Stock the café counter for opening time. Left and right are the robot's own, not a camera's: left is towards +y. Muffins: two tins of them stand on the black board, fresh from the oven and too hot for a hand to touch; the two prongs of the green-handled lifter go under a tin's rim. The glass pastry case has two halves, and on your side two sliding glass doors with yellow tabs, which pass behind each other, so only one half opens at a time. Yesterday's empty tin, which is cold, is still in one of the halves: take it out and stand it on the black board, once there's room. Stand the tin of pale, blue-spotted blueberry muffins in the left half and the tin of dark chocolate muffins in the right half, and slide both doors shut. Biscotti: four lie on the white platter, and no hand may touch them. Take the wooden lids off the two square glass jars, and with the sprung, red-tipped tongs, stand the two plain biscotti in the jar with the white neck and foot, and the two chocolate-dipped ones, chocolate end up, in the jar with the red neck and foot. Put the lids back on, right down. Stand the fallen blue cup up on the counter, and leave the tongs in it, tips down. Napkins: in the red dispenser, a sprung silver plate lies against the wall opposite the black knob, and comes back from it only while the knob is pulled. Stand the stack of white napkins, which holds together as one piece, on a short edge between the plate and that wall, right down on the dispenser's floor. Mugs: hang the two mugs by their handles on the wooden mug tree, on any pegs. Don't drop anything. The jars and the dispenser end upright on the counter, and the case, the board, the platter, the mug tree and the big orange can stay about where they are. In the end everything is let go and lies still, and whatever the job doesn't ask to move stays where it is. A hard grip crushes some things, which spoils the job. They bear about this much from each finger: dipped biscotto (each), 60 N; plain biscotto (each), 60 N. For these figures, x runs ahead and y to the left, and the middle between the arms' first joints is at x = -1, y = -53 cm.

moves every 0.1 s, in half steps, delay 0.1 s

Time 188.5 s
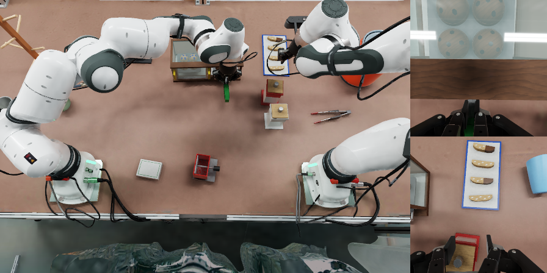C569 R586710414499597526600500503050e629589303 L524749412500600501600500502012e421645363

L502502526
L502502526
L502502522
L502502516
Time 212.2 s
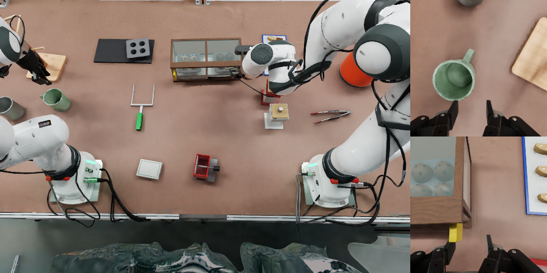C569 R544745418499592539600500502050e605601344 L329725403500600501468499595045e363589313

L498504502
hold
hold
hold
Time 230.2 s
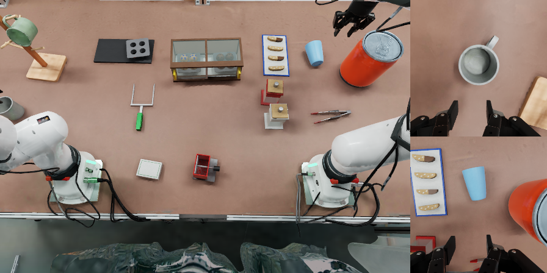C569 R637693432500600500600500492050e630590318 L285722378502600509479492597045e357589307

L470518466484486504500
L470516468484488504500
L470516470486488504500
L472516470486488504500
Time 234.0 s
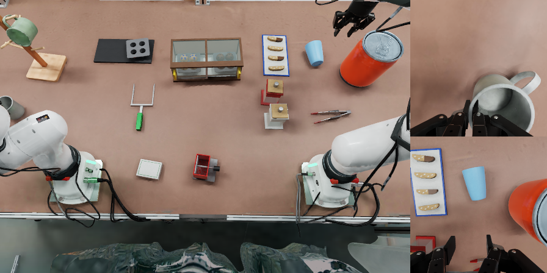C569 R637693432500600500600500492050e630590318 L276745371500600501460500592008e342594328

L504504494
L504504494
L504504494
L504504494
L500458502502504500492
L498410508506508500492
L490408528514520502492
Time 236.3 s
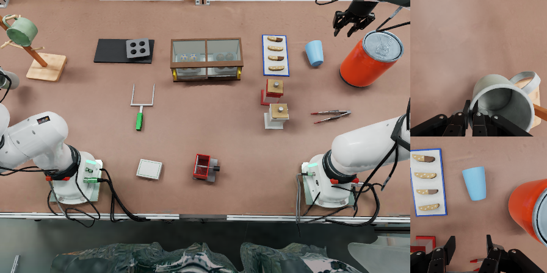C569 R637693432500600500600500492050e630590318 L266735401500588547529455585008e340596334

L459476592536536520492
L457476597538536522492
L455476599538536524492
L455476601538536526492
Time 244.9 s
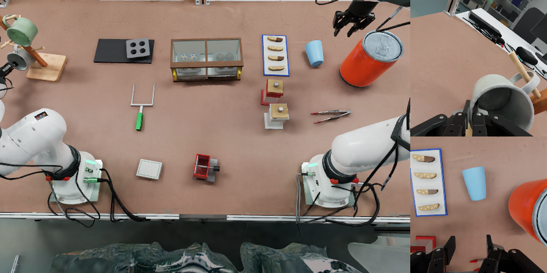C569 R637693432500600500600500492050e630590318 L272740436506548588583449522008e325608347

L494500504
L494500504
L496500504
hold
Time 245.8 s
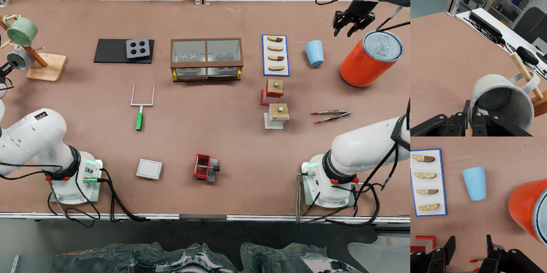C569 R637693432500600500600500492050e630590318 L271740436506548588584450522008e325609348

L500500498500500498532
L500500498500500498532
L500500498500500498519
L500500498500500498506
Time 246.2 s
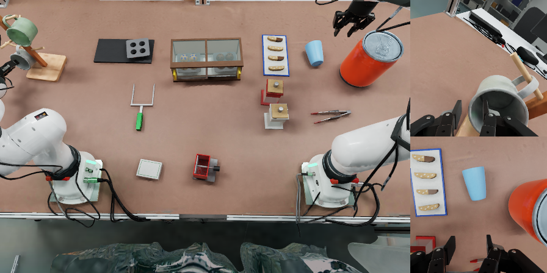C569 R637693432500600500600500492050e630590318 L271740436506548588584450522040e325609348

hold
hold
hold
hold
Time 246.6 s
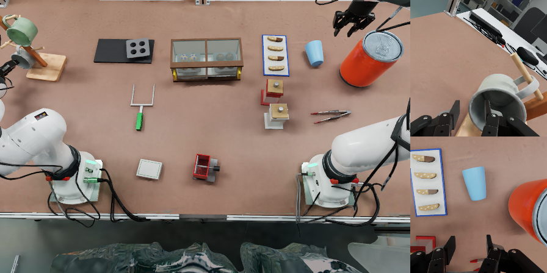C569 R637693432500600500600500492050e630590318 L271740436506548588583449522040e325609348

hold
hold
hold
R500524516492496498539 L500490482
R502548534484494498539 L498482464
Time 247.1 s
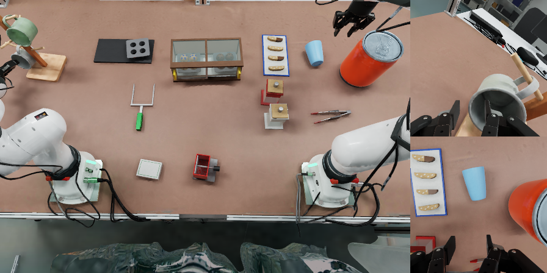C569 R637693432500600500600500492051e629590320 L271740436506548588583449522040e325609347

R503572550476490498538 L499472448
R503562548478490498525 L505470452
R501568556476490500512 L511462446
R499570558476488502500 L517454442
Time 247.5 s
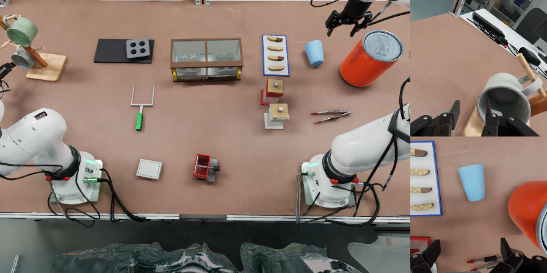C569 R638701436502600491600497494089e628592330 L268739432505548587583449523040e325608346

R497572560474488504500 L519450436
R499552548480490504500 L521454448
R501556552478490504500 L524462462
R501558554476488504500 L526472476
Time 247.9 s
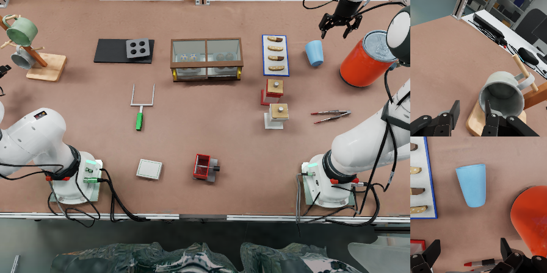C569 R638711443503598479600496498089e625599346 L267736425505548587583449523040e326605342

R503558556476488506500 L526480486
R503570562476488506500 L524484488
R505578566474488506500 L522484488
R503564554480490506500 L518484490
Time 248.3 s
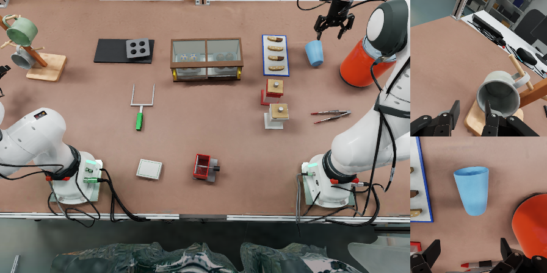C569 R638722450505594466600496504089e624611362 L269735424506548587583449522040e327604341

R503560552482492506500 L512486492
R501550546484494506500 L506490494
R501542542486494508500 L502496496
R500526534490494508500
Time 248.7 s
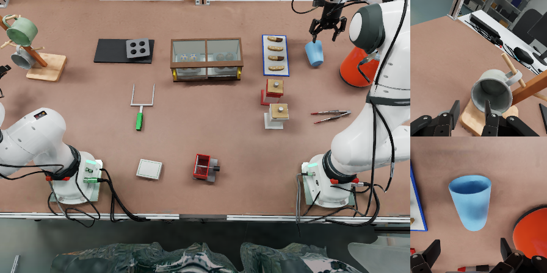C569 R638731455506590457600497507089e624623374 L271732423506548588583449522040e329602339

R500524526494496508500 L496504500
R498522518498496506500 L496504502
R496518510500496506500 L496504502
R496516506500496506500 L496504502
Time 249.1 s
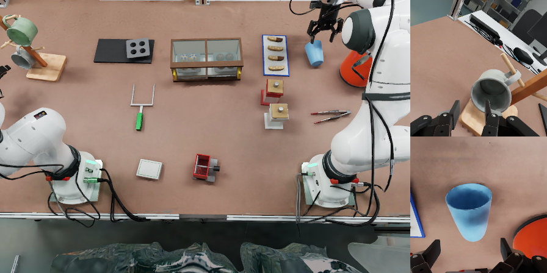C569 R639736457506589455600497507089e624630378 L271732423506548588583449522040e329602339

R496514506500498506500 L496504502
R498514508502498506500 L496504502
R498516510502498506500 L496504502
R498518512502498506500 L496504502
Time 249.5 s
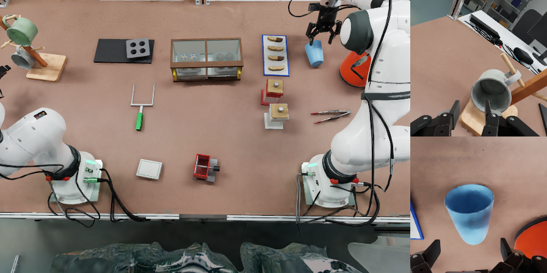C569 R639738457506588454600497508089e624631379 L271732423506548588583449522040e329602339

R498514512504498506500 L496504504
R498508514504498506500 L496504504
R498504512504498506500 L496504504
R498500512504498506500 L496504504
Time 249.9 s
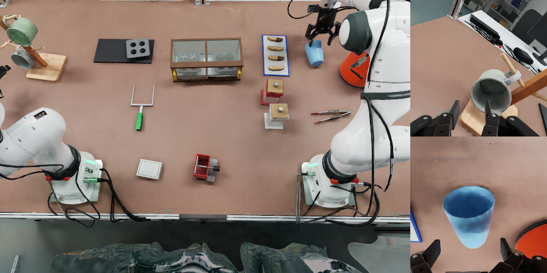C569 R639740457506588453600497508089e624632380 L271732423506548588583449522040e329602339

R498498512504498506500 L496504504
R498498512504498506500 L498504502
R498500508502498506500
R500500506
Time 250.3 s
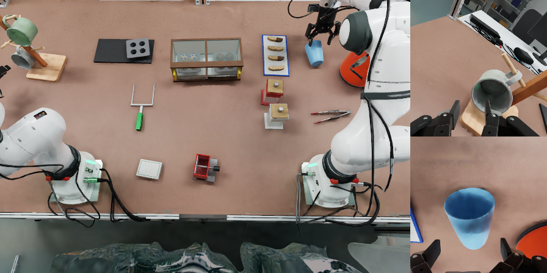C569 R638740458505589455600499508089e625632380 L270733423507548588583449522040e328602339

hold
hold
hold
hold
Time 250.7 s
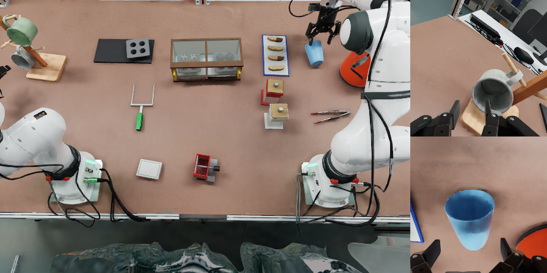C569 R639740458504589455600500509089e625633380 L270733423507548588583449522040e328603339

hold
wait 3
R500504496 L530492500492502506500
R500512496 L558484497486506510500
R500518496 L586478497478508516500
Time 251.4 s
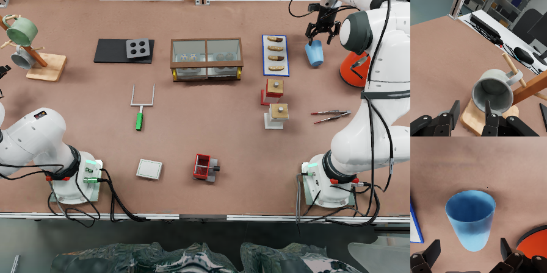C569 R638740459504589455600500509089e625633380 L271733423507549587583449522040e329602339

R500516496 L582474493482508514500
R500520498 L592466487482508516500
R500520500 L596462481482508516500
R500522500 L606464477478510518500
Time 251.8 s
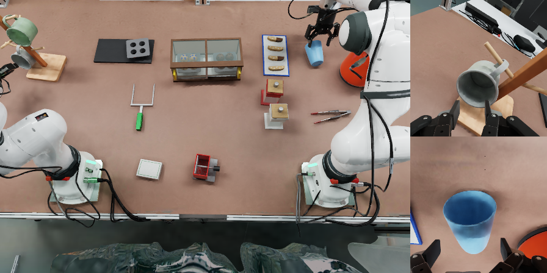C569 R638742458504589454600500509089e625634380 L281732425507557582587457522040e336598337

R500518500 L586470479482508514500
R500520498 L590468479482508514500
R500520498 L592468477480508514500
R500522498 L602470475478510516500
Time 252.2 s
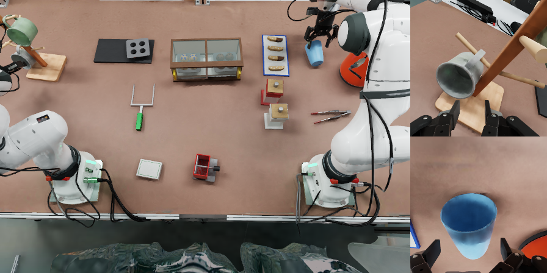C569 R639745458504589454600500509089e625635381 L293728424506565576592466521040e346594331

R500518498 L584472479482508512500
R500512498 L586470477482510512500
R500508498 L588470473480510512500
R498504498 L596470473478512514500
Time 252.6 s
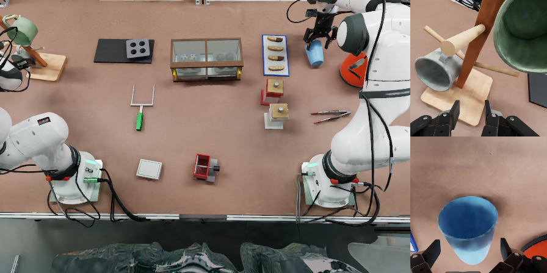C569 R639747458504589454600500509089e625636382 L304726424507572570594472519040e352591327

L578474475484508512500
L582470475484508514500
R500502494 L584470471482510514500
R500500494 L568476473484508512500
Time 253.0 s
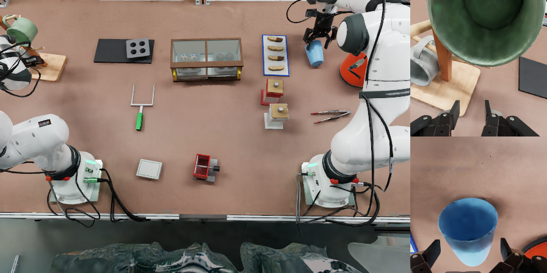C569 R639748458504589455600500509089e625636382 L317723424507579561597480516040e359590322

R500498494 L572472473486508512500
R500496496 L574472473484510512500
R500494496 L576472471484510514500
R500492498 L578470473484510514500
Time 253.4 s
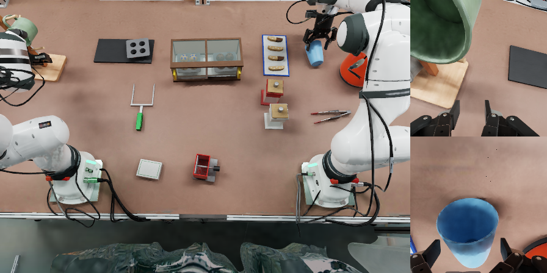C569 R639749458504589455600500509089e625636382 L326721424507584554598484512040e363589317

R500492498 L578470473486512514500
R500492498 L578468471484512514500
R500502496 L578468469482512514500
R500514496 L582468469480514514500
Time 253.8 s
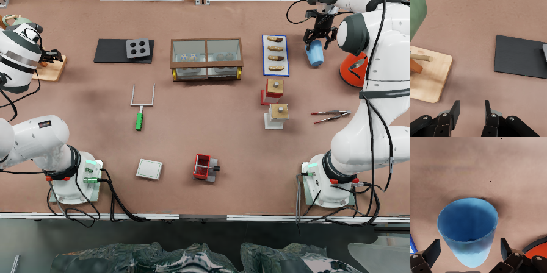C569 R639748458504589455600500509089e625636381 L341717423506590543599490506040e370589310

R500518498 L558472469486510512500
R498522500 L558472471486510512500
R498524502 L562472473484512512500
R500526504 L574470475480514512500e567520451
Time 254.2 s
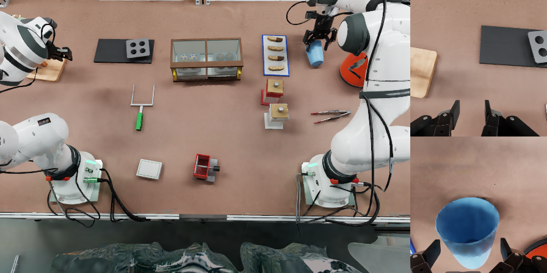C569 R638750457504589455600500509089e625636381 L353714421505594534600495499040e378591305

R500524504 L554470485486510510500e558518461
R502526506 L556466491486512510500
R502530506 L558466491484512510500
R502534508 L572466493480516510500
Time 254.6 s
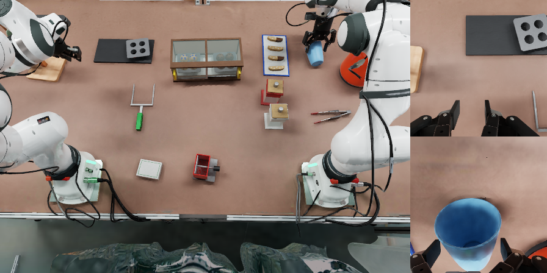C569 R638751457504589455600500509089e625636381 L364712419504597525600497493040e383592301

R502532508 L554470497486512508500
R502528510 L558468499486512508500
R502524510 L562470497484512508500
R502520510 L570468495482514508500
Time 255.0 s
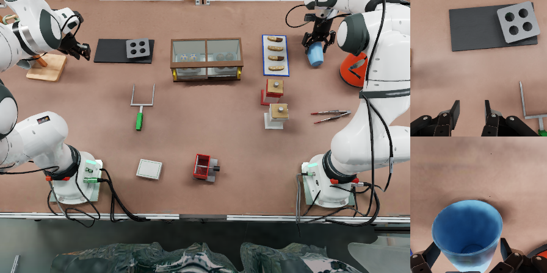C569 R638753456504589455600500509089e625636382 L374709418503599516599499486040e385593300

R502518510 L560472499486512506500
R502518510500500500460 L554476501488512504500
R502518510500500500460 L546482503488510502500
R502514510500498500460 L542486503488508502500
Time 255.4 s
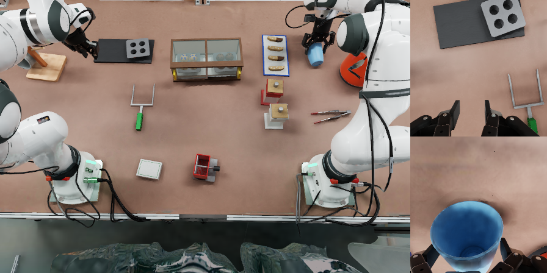C569 R638754456504589455600500509073e625637382 L383705417501600509598501480040e387593301

R502508510500498500460 L540488506490508500500
R502508510502498500460 L536490508490508500500
R500508510502498500460 L530492508492506500500
R500508510 L526494508492506500500
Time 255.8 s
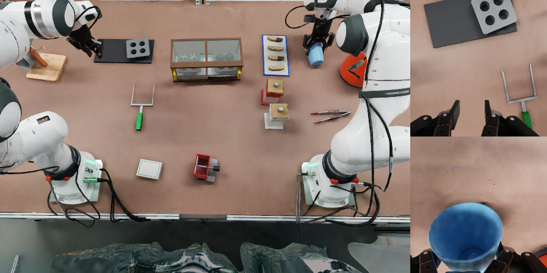C569 R638754456504589454600500509073e625637382 L388703417500600505597501477040e387593302

R500508508 L526494508494504500500
R500508508 L526494508494504498500
R500508508 L526494506494504498500
R500508508 L520496506494504500500
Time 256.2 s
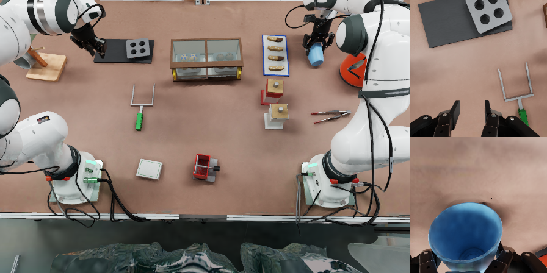C569 R638754457504589454600500509073e625638382 L391703417500600502597500475040e386593303

R500508508 L514496506
R500508508 L510498508
R502508508 L508498508
R502508506 L508498506
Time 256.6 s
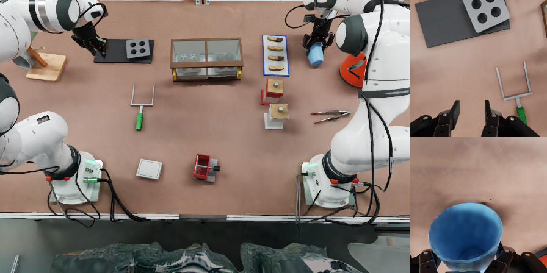C569 R638754457504589455600500509073e625638382 L392702417500600501597501474040e385592305

R500508506 L508498506
R500508506 L506498506
R500508506 L504500504
R500508506
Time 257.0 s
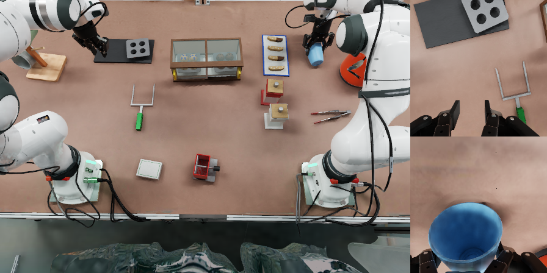C569 R638754457504589455600500509073e625638382 L393702417500600500596500474040e385592305

R500508506
R500508506
R502460502504502494490
R502414498504506490490
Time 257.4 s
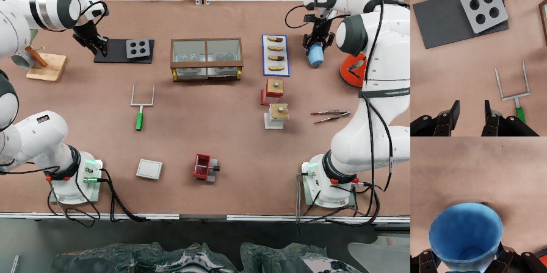C569 R638754457504589455600500509073e625637382 L393702418500600499596500473040e385592306

R502410482510514478490
R504412460512524466490
R505430438515530458490
R507448420515532454490
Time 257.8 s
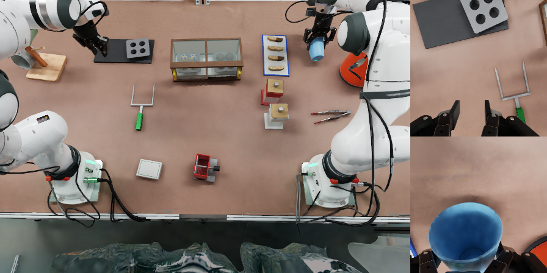C569 R638748460507591460600493501073e623633380 L393702418500600499596500473040e385592306

R509460410517532452490
R513464408519532454490
R515464408521532456490
R515462410523532456490
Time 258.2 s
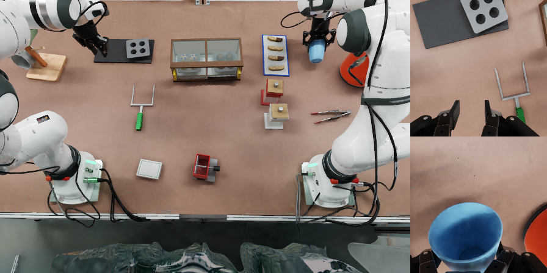C569 R638746455521592467595473483073e617623373 L393702418500600499596500473040e385592306

R515462410525532458490
R513462410528532460490
R511462412530532462490
R511462412530532464490
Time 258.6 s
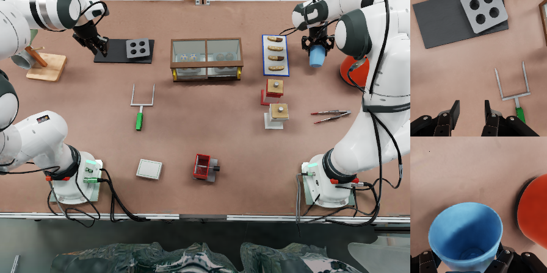C569 R639745448535590474583457464073e611616366 L393702418500600499596500473040e385592306

R511464412532532466490
R511466414532532466490
R511466414534530468490
R511468416536530468490
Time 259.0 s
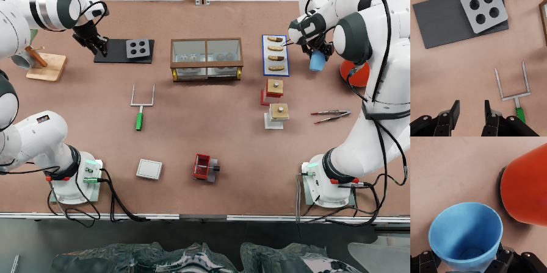C569 R639744442548586482567451444073e606612360 L393702418500600499596500473040e385592306

R511468416538528470490
R509470416538528472490
R509472416540528474490
R507472416540528476490
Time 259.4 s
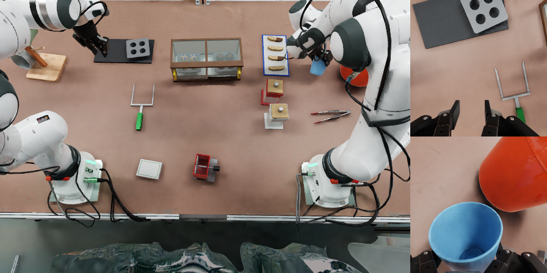C569 R640742435561579489548453426073e601609354 L393702418500600499596500473040e385592306

R509474418542526475490
R509474418542524477490
R509476420544524477490
R507478418544522479490
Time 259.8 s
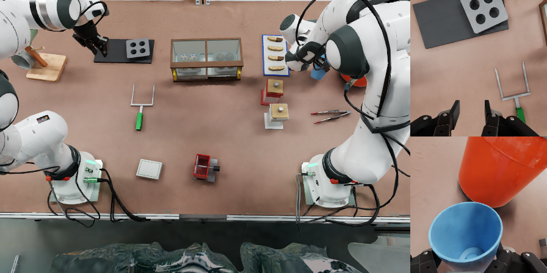C569 R640741428572569498529466410073e596607348 L393702418500600499596500473040e385592306

R509478418544522479490
R509476418544522479490
R513476418544520477490
R515478420546520477490
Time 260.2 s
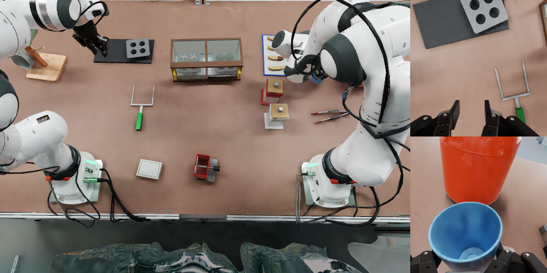C569 R640741423579561504517484403073e592607344 L393702418500600500596500473040e385592306

R515488434532514484490
R517500450520508490490
R522506464510504494490
R526508474506502494490
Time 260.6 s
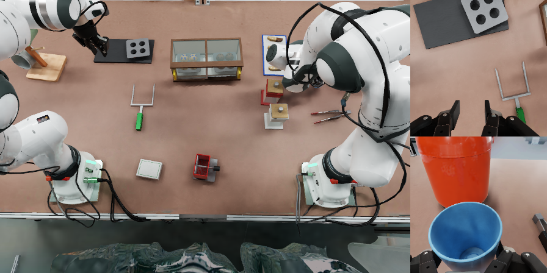C569 R638741416583555507509499400073e589607341 L393702418500600500596500473040e385592306

R524512478504500494490e478510492
R522514478e476512492
R520514480
R518514478
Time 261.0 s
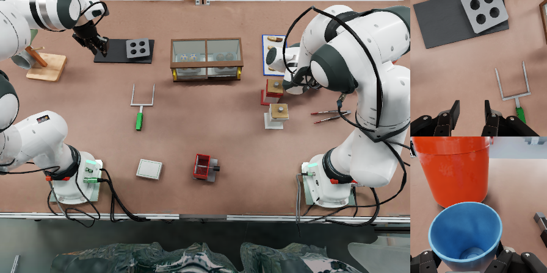C569 R639744416584554508510499400073e586609342 L393702417500600500596500474040e385592306

R516510478
R514502478
R512496478
R510494480
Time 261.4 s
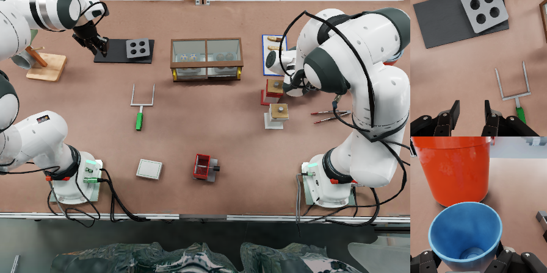C569 R640746416584553509511499401073e584611343 L393702417500600500596500473040e385592306

R510492480e494496482
R510492478
R510494478
R508498478
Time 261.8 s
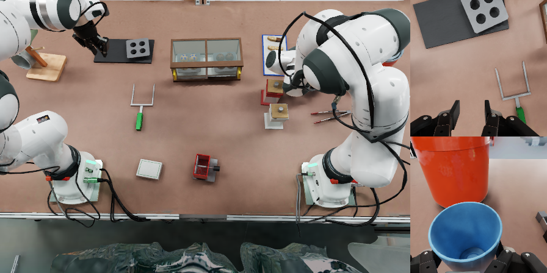C569 R641745415585552509510500401073e583611342 L393702417500600500596500473040e385592306

R506502484
R504502490
hold
hold
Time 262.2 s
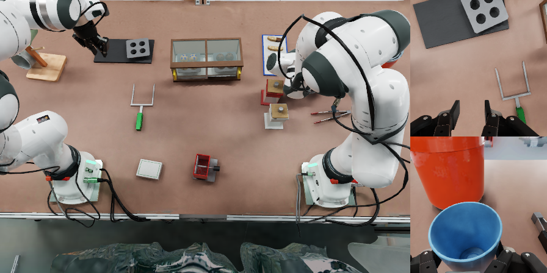C569 R641745413585552508510500400073e582611341 L393702417500600500596500473040e385592306

hold
hold
hold
R498498502498500502516
R498498502498500502516
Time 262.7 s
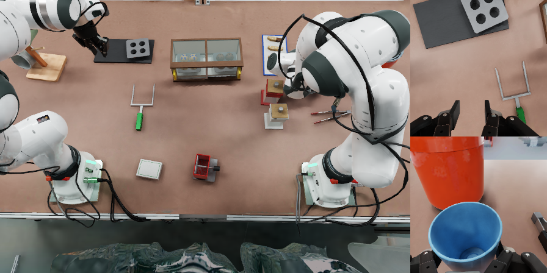C569 R642745413585552508509500400073e582611341 L393702417500600500596500473040e385592306

R498498502498500502516
R498498502498500502512
hold
hold
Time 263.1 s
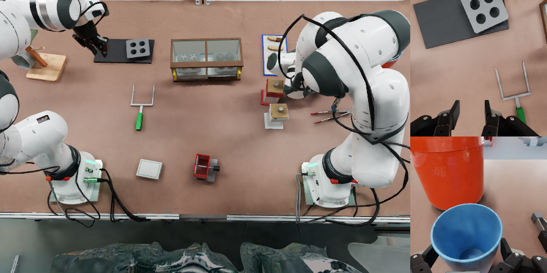C569 R642745413585552508509500400089e583611341 L393702417500600500596500473040e385592306

hold
hold
hold
hold
hold
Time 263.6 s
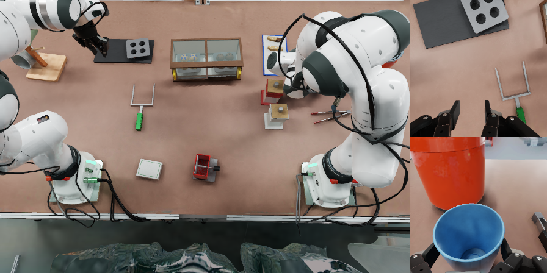C569 R641745414585553508510500400089e583611341 L393702417500600500596500473040e385592306

R490494496
R480488496
R466480494
R456474493
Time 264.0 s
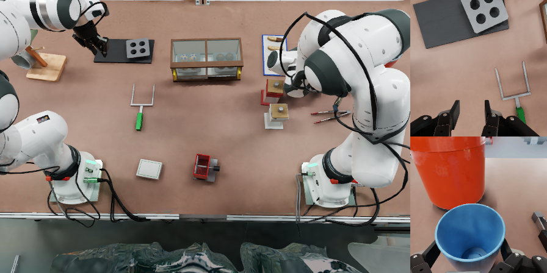C569 R640744414584554508509500400089e584609340 L393702417500600500596500473040e385592306

R422452487e505476458
R394434483496498496500e511468446
R394434479484490500500
R406442479472482506500
